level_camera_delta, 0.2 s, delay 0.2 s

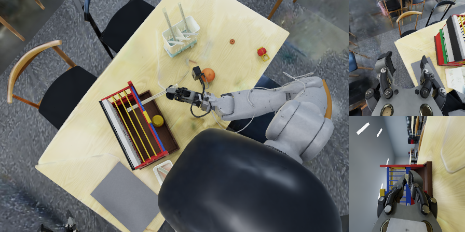R -27 1085 288, -95 0 30, 0 100 -1, 4. L -359 880 -178, -43 50 75, 86 0 50, 69. Camera 1179, 0 99 16, 100 0 0

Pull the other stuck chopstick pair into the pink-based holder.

R548497525501500500496 L500500500500500500501
